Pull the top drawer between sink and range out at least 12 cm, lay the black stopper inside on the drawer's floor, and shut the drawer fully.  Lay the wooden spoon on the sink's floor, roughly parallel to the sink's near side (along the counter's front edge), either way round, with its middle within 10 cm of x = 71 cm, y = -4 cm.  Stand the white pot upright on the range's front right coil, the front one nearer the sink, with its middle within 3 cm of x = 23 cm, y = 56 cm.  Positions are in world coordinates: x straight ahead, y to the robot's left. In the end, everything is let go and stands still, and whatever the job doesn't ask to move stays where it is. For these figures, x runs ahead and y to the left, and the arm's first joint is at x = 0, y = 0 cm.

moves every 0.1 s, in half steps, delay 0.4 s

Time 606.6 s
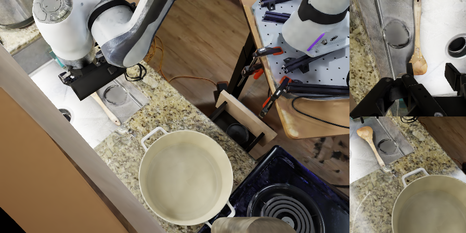C568 R437662344487598514422499438043e539536372

R618468459491500500500
R616472455491502500500
R616476455492502502500
R616478453492502502500
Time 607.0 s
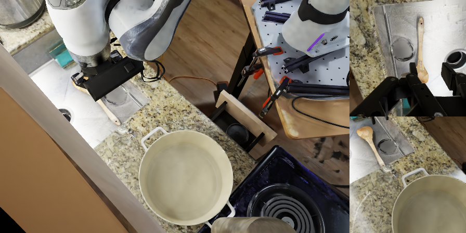C568 R450655336489599509422498437037e547526373

R593480467493502504500
R593480467493502504500
R595480466492502502500
R603482460492500502500
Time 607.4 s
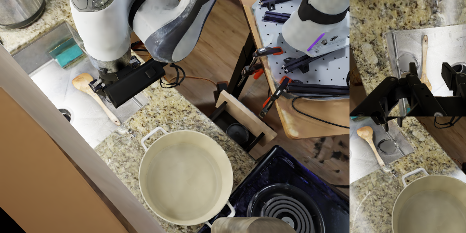C568 R463653329491599506422497437037e552520373

R587482468495500503500
R589482467495500503500
R594482465493502504500
R603482460492502502500
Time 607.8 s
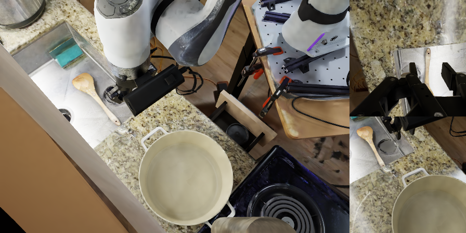C568 R473653323492600504422496437037e557516372

R586482471493502504500
R588480470495502503500
R592480468493502504500
R602482463493502504500
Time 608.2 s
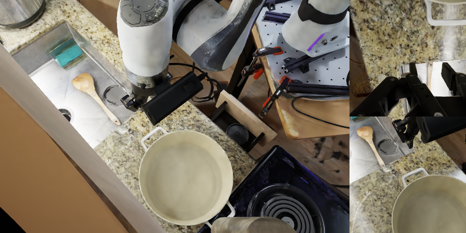C568 R482652318493600502423496437037e561514371

R585484472495502503500
R587482473495502503500
R589482472493502504500
R599482464493502504500
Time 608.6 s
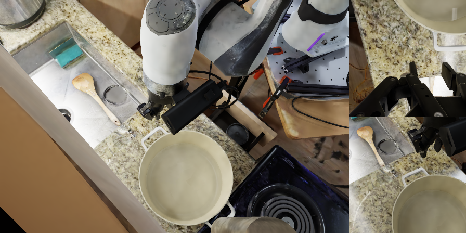C568 R493652311494600499423495437037e565511370

R583484477496502505500
R586488475496502505500
R588492474496502505500
R593496470495502503500
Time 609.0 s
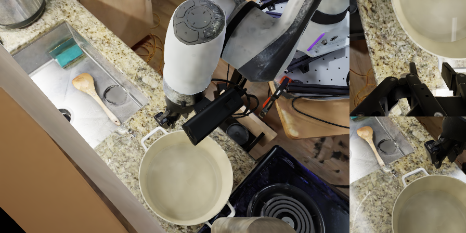C568 R504651305495600497423494437037e569509369

R578496477495502503500
R571500481496502505500
R562502488497502506500
R556504491497502506500
